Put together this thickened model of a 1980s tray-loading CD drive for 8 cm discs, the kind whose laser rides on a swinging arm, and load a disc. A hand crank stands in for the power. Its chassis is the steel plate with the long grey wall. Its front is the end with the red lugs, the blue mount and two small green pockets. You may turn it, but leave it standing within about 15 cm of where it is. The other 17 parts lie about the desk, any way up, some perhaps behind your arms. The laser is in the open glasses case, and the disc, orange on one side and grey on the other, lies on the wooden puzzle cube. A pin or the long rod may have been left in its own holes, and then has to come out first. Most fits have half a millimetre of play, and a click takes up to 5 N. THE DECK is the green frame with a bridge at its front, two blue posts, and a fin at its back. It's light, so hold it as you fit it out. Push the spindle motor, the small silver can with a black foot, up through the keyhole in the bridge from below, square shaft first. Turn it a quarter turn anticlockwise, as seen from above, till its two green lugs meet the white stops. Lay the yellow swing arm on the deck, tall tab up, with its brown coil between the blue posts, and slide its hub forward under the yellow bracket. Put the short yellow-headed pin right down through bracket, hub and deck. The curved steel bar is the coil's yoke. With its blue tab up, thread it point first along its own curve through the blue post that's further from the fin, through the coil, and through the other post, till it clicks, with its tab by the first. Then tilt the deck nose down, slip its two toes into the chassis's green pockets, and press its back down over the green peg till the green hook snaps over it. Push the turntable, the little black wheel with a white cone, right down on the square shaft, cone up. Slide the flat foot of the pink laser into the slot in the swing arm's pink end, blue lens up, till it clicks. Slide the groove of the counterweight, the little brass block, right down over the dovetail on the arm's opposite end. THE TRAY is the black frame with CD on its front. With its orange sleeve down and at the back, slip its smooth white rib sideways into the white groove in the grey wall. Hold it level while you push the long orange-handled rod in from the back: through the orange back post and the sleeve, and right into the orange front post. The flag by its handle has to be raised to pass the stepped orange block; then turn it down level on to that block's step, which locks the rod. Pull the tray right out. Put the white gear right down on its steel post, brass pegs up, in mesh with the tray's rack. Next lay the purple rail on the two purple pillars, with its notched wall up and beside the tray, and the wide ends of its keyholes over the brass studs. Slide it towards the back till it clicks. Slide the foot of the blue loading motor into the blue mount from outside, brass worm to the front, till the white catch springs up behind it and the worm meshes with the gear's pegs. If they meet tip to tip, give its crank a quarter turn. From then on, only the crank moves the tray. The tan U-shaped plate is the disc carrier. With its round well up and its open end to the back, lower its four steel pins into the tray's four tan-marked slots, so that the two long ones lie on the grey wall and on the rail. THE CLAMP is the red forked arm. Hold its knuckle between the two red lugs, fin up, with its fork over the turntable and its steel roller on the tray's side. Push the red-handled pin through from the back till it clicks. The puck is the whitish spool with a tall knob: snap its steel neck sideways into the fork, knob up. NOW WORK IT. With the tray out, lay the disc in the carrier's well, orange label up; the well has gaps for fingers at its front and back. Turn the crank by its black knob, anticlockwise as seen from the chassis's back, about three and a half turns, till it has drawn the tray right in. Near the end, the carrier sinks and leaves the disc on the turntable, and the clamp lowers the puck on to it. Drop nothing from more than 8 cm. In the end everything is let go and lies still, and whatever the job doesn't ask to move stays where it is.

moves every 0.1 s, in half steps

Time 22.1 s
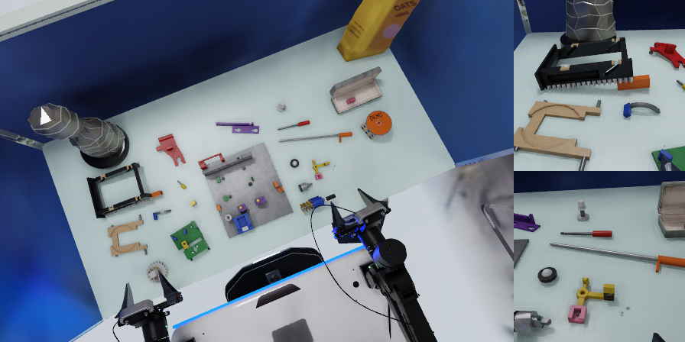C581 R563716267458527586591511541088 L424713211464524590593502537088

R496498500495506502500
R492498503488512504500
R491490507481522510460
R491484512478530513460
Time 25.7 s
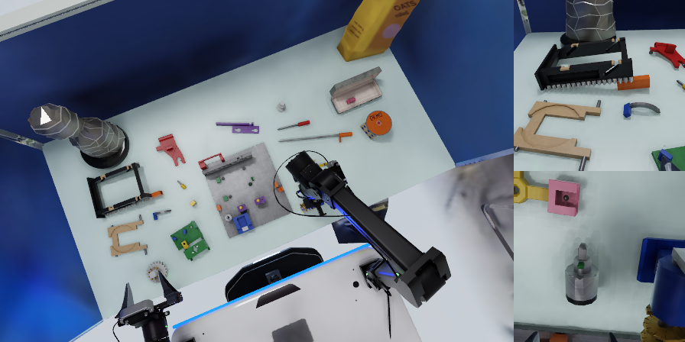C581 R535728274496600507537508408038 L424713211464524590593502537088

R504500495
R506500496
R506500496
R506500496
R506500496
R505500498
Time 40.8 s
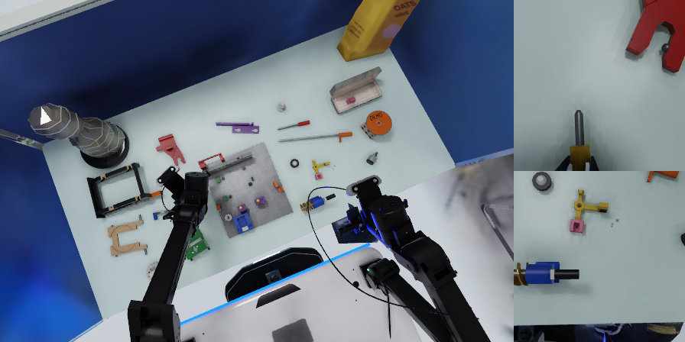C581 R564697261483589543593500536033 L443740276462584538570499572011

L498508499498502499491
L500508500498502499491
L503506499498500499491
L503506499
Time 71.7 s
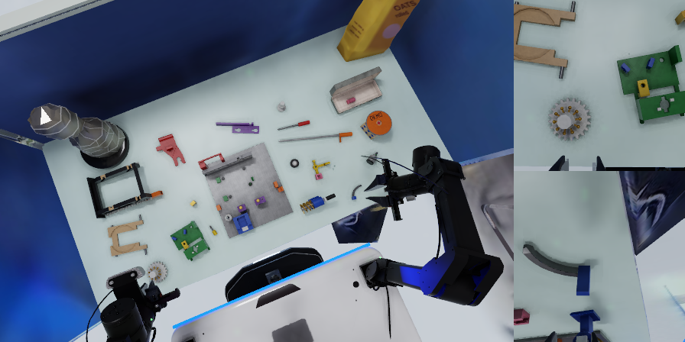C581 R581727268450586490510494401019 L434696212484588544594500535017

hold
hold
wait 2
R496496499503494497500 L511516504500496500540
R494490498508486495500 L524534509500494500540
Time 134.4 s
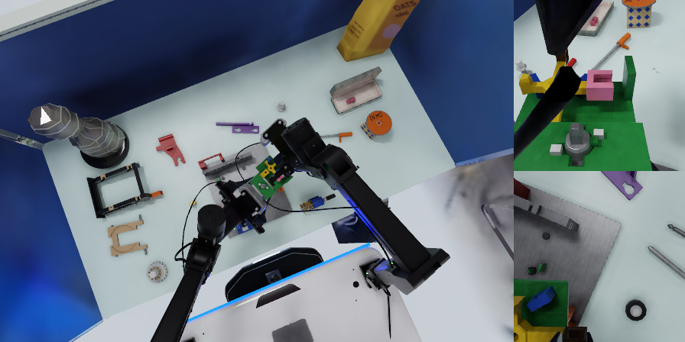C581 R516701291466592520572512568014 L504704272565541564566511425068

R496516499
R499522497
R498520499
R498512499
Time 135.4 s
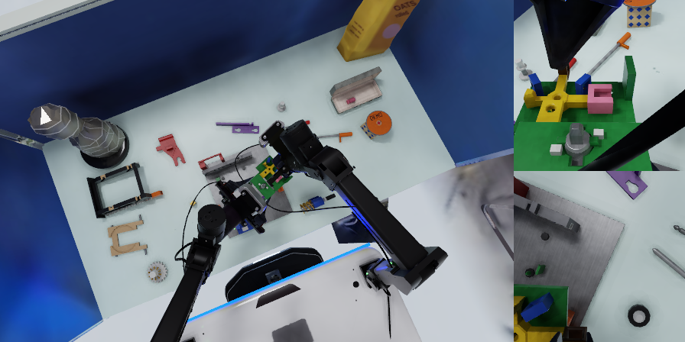C581 R516704291466592519572512569014 L504704272565541564566511425068

R498502495
R493500491
R492500493
R494498493
R494498493
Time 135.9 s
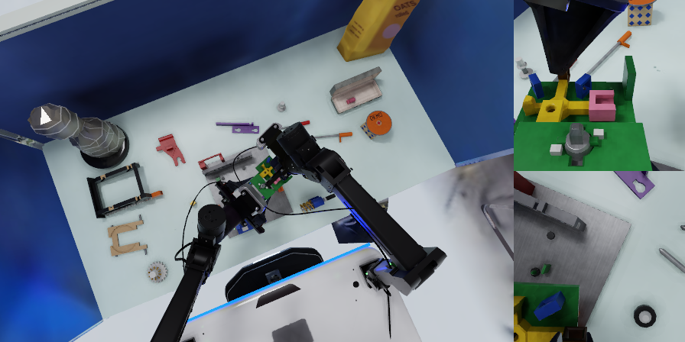C581 R514704289466592519571513569014 L503704272565542564566511426068

R494498493
R492498493
R492496493
R492498493
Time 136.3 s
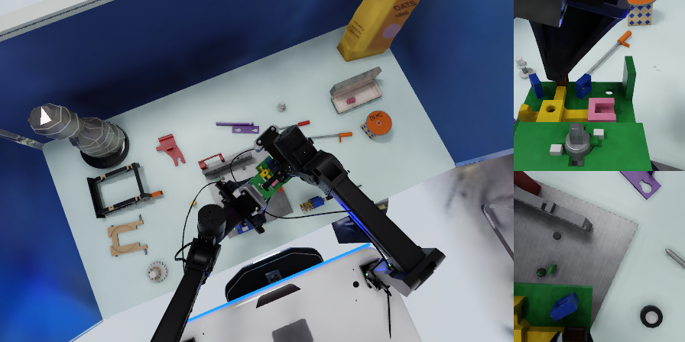C581 R513704288466592519571513569014 L503704272565542564566511426068

R497498497
hold
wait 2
R501498498500500500514
R501498498500500500506
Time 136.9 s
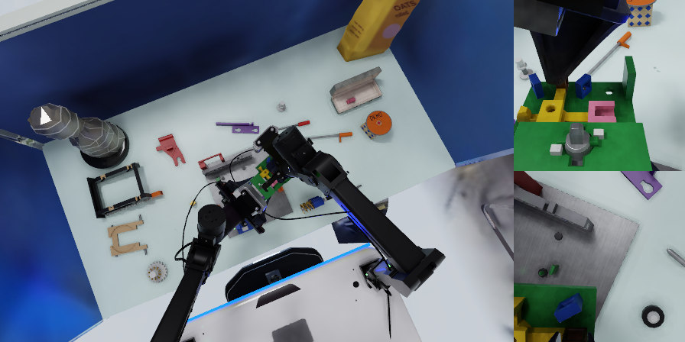C581 R512704288466592519572512569015 L503704272565542564566511426068

hold
L496508499
L496508499
L496508499
L496506499
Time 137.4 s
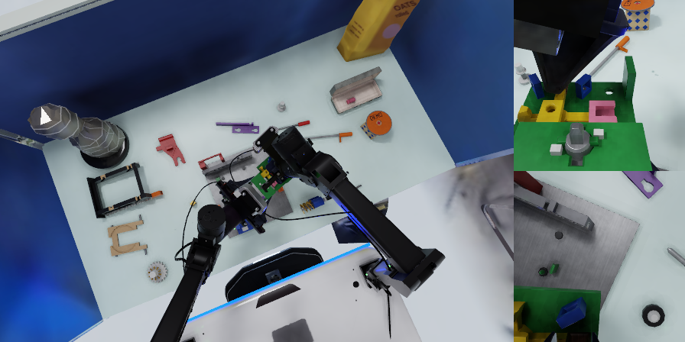C581 R512704287466592519571512569020 L504703272566540563565511425068

R503492499 L496506499
R505484498 L498504499
R511466494
R516452491
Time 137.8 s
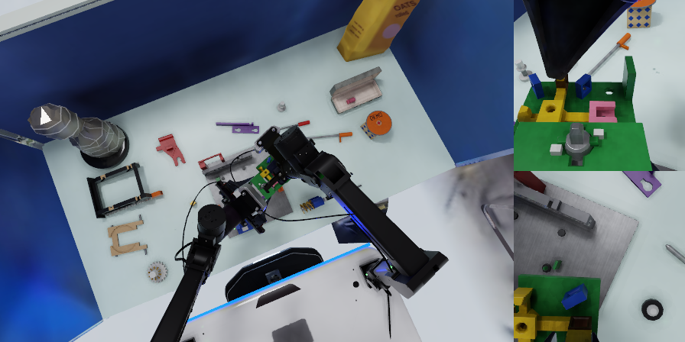C581 R514700286466592519572513569020 L504704272565541564566511425068

R520450488
R520454488
R514474492
R505490498
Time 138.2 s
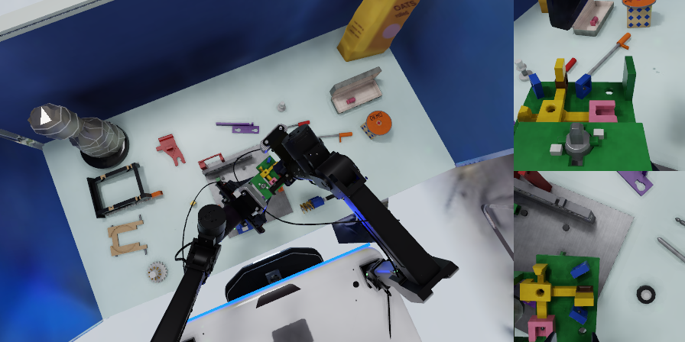C581 R516693285465592519572513568020 L504704272565541564566511425068

hold
hold
hold
hold
L493494508
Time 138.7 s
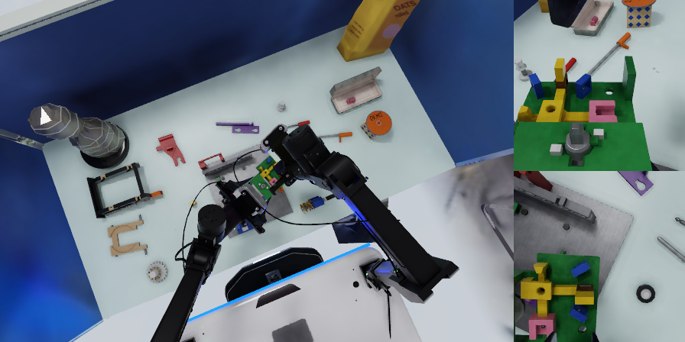C581 R516692285465592519572513569020 L504704272565541564566511425068

L486490514
L482484519
L481486521
L484490519
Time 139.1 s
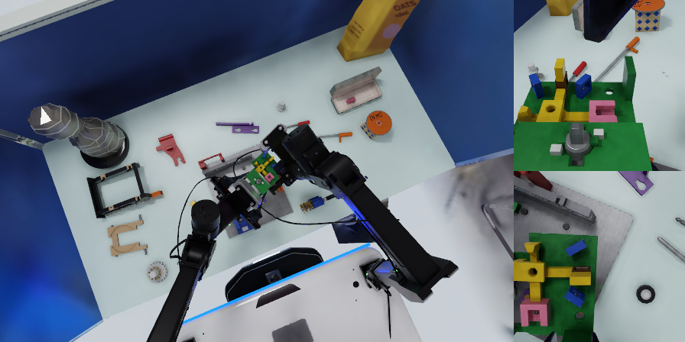C581 R516693285466592519571513569020 L500701275564541565567511426068

L484490519
L484490519
L484490519
L484490519
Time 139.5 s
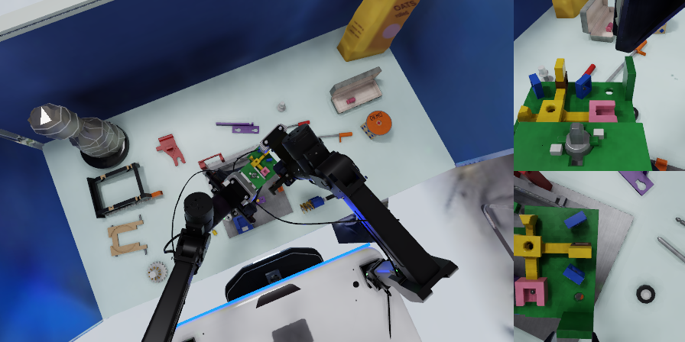C581 R516693285466592519571513569020 L498698278565541564566511426068

L482490519
L484490519
L484490519
L485490518
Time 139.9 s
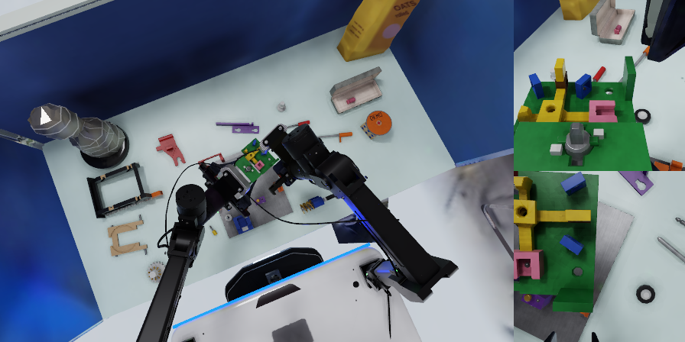C581 R516693285466592519571513569020 L494695282565541564566511426068

L485490518
R494508478502500501505 L484490519
R485514456504502500505 L482490519
R477516437506504500500 L485492516
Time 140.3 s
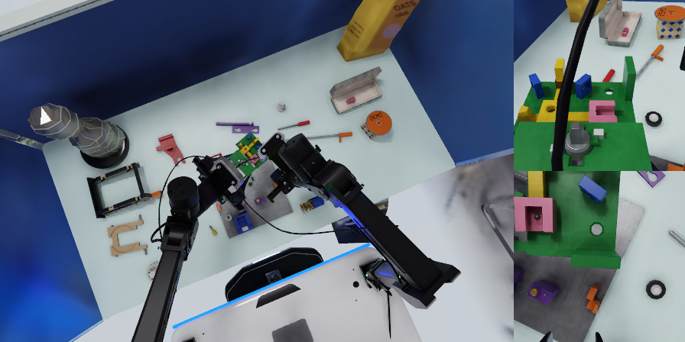C581 R515695279466592519571512570024 L490693286564541564567511426068

R475514437508508501500 L489494513
R477518437508510501500 L489494511
R487510463506508502500 L495498507
R486510464506508502500 L495496509
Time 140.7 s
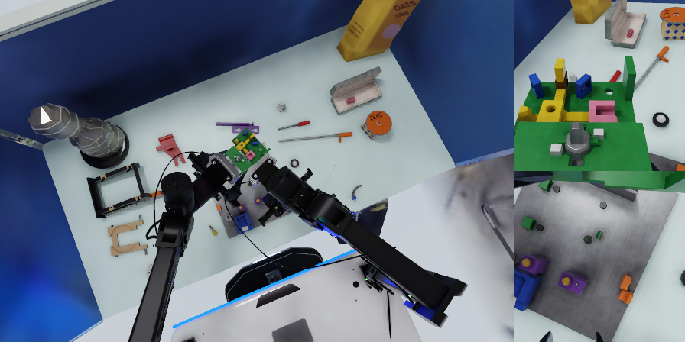C581 R511698268466591522572510569024 L488691288564541564567511426068

R481516454508508501500 L491496512
R473522436508508501500 L489494513
R469526443508510501500 L489492513
R465528452508510501500 L489494513
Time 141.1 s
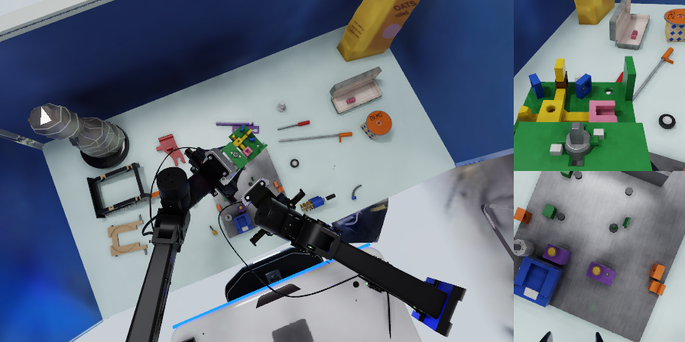C581 R505703256467591526573508568024 L486690290564541565567511426068

R463530458507510503500 L489494513
R458536464507510503500 L491494512
R451540470508510501500 L491494512
R448542473508510501500 L489494511
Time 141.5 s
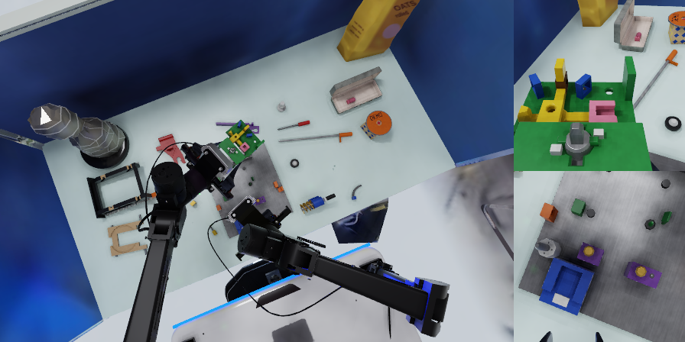C581 R497710248467590529575506566024 L484688292565541564566511426068

R449542476508508501500 L489494513
R447540477507508503500 L489494513
R445540476507508503500 L489494513
R464522488506508502500 L493498506
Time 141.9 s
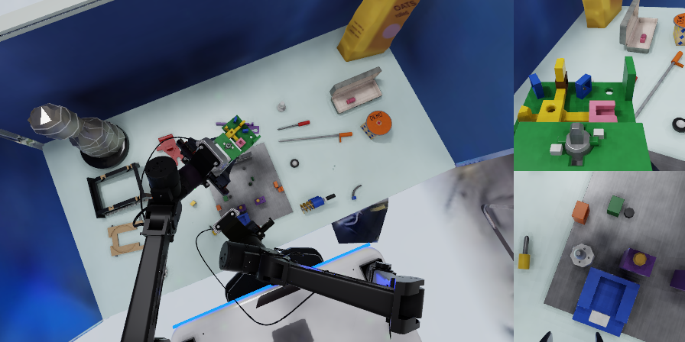C581 R487719242468589532576504565024 L482686295564541564567511426068

R466520489507508503500
R460524487507508503500
R457534479508506501500
R465526484506506502500
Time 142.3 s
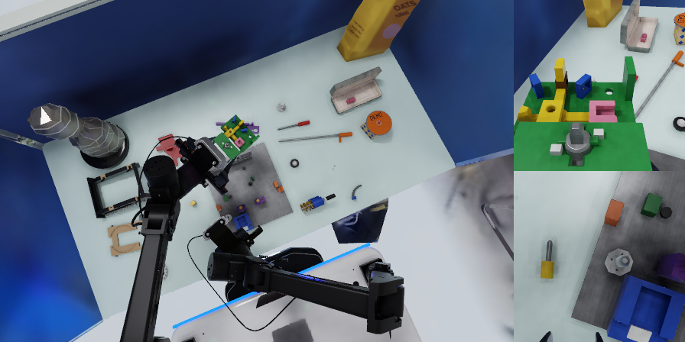C581 R480725238469589534577503563024 L481686295565541564566511426068

R471518493507506503500
R476512495506506502500
R480512496506506502500
R486508499506506502500
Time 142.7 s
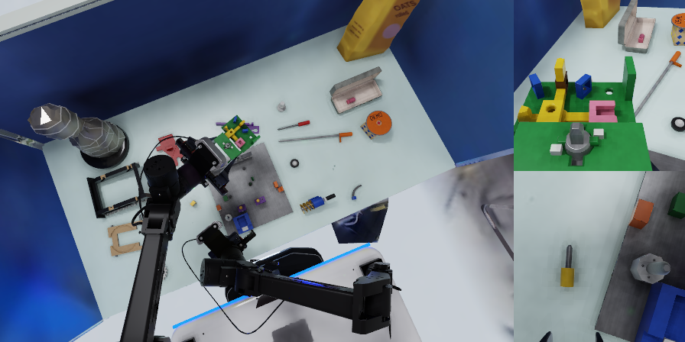C581 R476728236469588535578503562024 L482687295565541563566511425068

R489506500506504500500
R489504500506504500500
R489506500506504500500
R491506501506504500500
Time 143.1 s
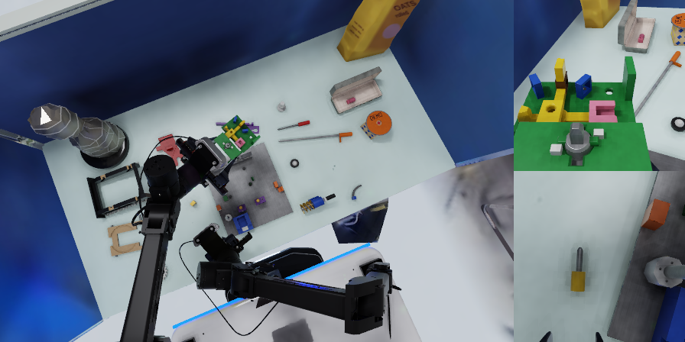C581 R473730234469588536579502562024 L482687295565541563566511425068

R491504501506504502500
R495500502504504501500
R498496506
R502496507
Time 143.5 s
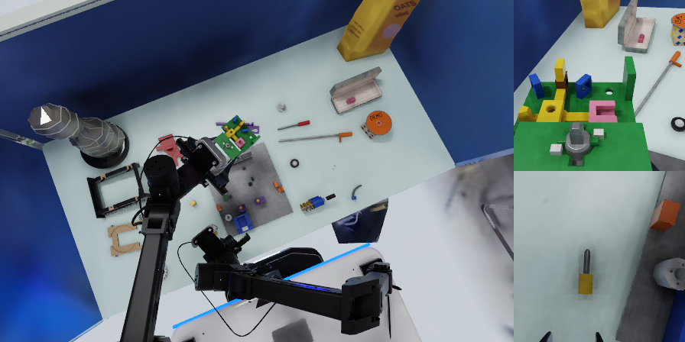C581 R472731234469588537579503562024 L482687295565541563566511425068

R504498506
R504498506
R504498506
R502498505
hold
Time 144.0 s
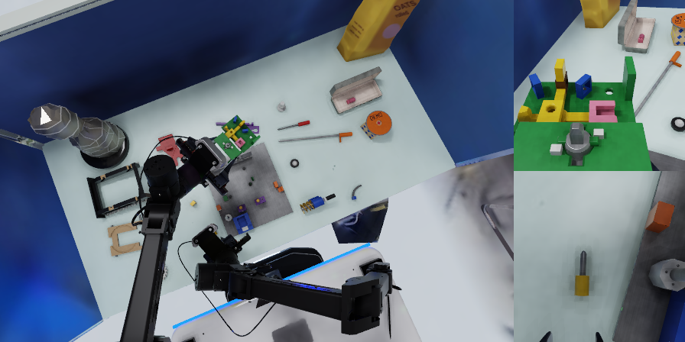C581 R472731234469587538579502561024 L482687295565541563566511425068

hold
hold
hold
R496510505
R492520510502500501500
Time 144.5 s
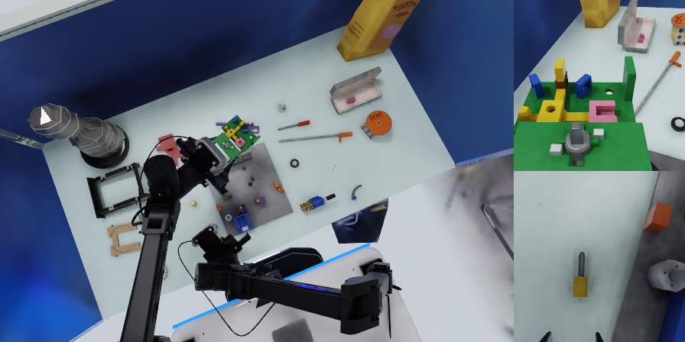C581 R472731235469587538580501560024 L482687295565541563566511425068

R488530515
R487532516503500503500
R490526515
R489520511
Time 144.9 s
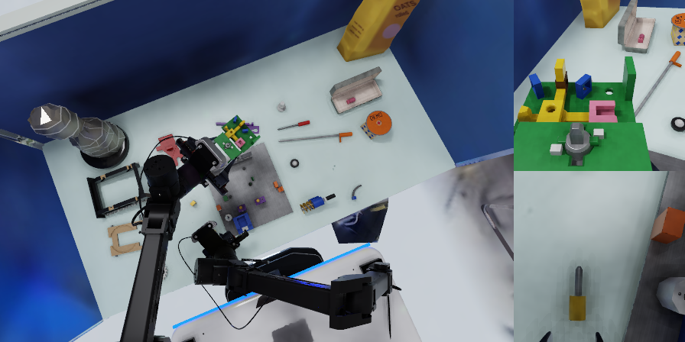C581 R470737237469586540580502560024 L482687295565541563566511425068

R490516509
R493516508
R493514508
R493512508
